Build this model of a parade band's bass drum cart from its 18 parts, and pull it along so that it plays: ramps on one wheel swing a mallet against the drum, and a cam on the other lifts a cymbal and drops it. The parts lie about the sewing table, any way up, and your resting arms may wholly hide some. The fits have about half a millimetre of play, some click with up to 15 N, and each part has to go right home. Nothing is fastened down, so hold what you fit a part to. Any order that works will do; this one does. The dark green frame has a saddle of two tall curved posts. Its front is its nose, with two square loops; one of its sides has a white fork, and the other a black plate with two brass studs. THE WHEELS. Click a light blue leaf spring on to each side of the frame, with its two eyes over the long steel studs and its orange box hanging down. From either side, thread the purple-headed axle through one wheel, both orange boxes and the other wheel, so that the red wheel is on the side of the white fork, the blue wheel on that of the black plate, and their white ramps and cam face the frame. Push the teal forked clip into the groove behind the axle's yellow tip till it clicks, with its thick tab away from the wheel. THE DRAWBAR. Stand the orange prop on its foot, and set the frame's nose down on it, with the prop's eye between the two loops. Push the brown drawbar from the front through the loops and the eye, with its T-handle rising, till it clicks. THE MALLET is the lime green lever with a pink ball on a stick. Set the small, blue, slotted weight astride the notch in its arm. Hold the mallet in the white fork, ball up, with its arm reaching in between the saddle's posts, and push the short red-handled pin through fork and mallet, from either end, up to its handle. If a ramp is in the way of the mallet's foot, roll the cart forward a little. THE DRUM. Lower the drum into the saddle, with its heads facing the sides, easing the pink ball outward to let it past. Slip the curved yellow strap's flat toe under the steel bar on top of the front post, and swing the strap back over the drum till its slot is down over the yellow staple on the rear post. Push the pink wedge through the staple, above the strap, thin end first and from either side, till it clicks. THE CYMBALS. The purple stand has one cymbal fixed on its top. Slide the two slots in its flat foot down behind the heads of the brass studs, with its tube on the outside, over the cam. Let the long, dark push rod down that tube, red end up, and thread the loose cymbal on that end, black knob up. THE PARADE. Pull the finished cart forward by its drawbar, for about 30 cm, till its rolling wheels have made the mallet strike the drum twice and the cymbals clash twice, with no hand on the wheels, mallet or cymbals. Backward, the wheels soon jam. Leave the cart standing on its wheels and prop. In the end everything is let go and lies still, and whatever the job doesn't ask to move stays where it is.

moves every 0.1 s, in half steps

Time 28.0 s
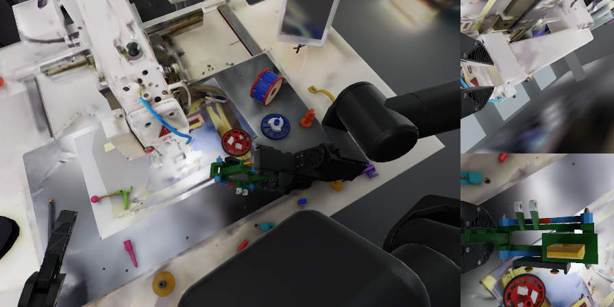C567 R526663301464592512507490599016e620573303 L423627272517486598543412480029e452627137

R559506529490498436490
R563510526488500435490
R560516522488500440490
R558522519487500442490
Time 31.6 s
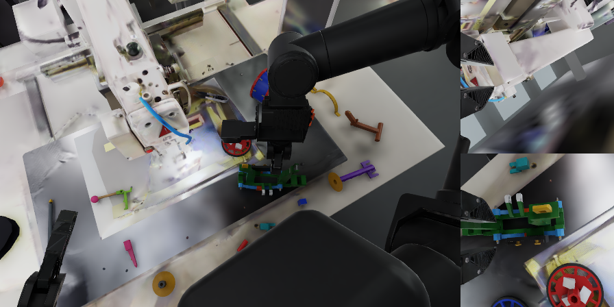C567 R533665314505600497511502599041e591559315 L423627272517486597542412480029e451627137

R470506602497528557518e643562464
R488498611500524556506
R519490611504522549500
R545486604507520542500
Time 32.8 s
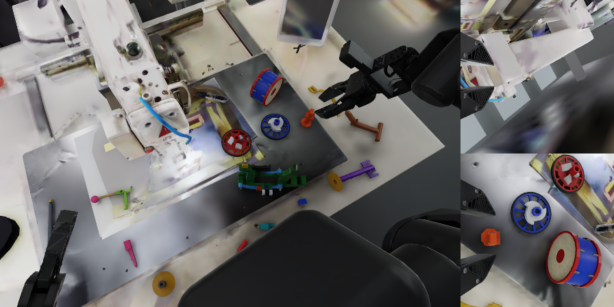C567 R572663358454587518535500593052e641590275 L423627272517486597542412480029e451627137

R520526501e501516489
R498522504
R492510503
R499504502
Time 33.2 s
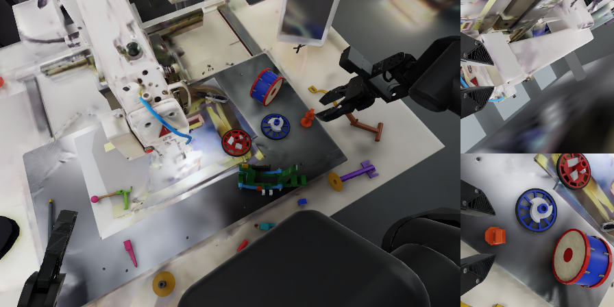C567 R572666358454587518536500593052e641591274 L423627272517486597542412480029e451627137

hold
hold
hold
hold
R495504502500500500489
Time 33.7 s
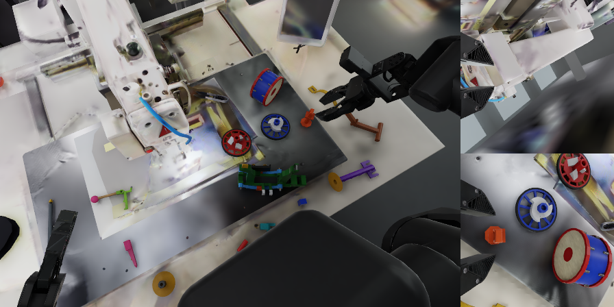C567 R573667358454587518536500593052e641591274 L423627272517486597542412480029e451627137

R491510500502500501489
R486520502501500503491
R481528501
R483528502499498502500
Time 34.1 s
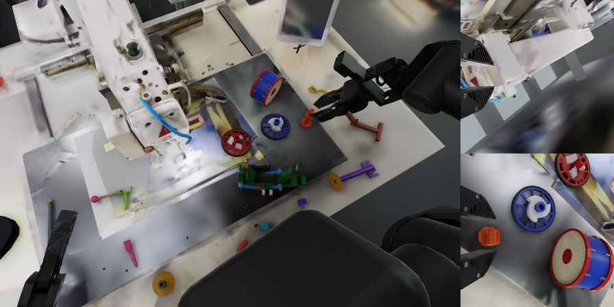C567 R569671358452586518536500593041e640591276 L423627272517486597542412480029e451627137

R485526503
R489526503
R487524502
R490518502
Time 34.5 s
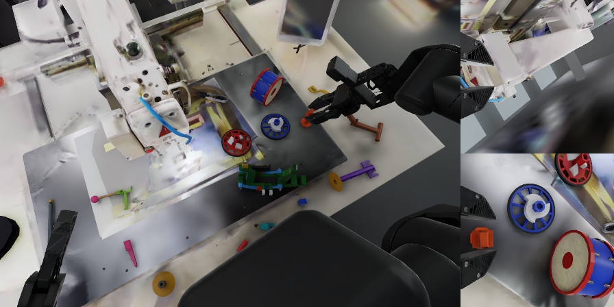C567 R567675359452586518536500593041e639590279 L423627272517486597542412480029e451627137

R495512502
R497506501
hold
R499498502500500500460
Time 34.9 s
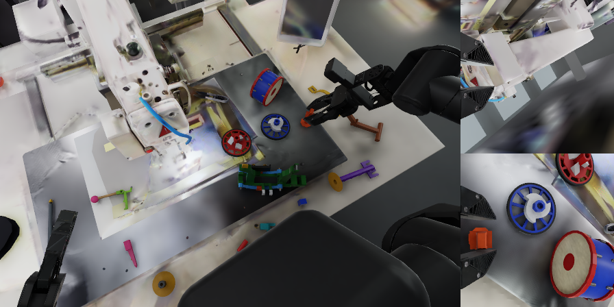C567 R566677359452586518535500593036e639590280 L423627272517486597542412480029e451627137

R499498502500500500460
R499498502500500500470
R500500500500500500478
R500500500500500500478
R500500500500500500478
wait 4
R500488500
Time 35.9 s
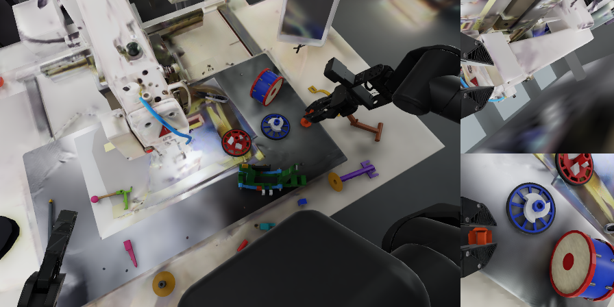C567 R566676359452586518536501593023e639590280 L423627272517486597542412480029e451627137

R500476500
R484448501502496501490
R469428500504492502490
R432412496508484502490
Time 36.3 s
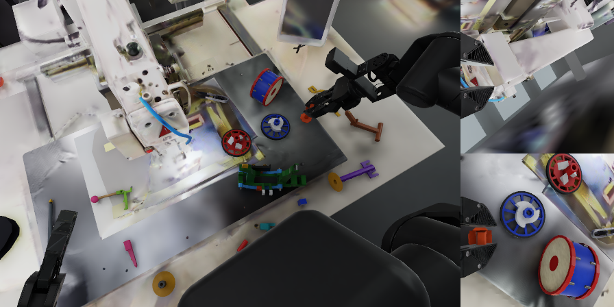C567 R562666359451586516532500595024e638588281 L423627272517486597542412480029e451627137

R408412491508478502490
R385420479508470502490
R380432471509468500490
R375448455507466499490
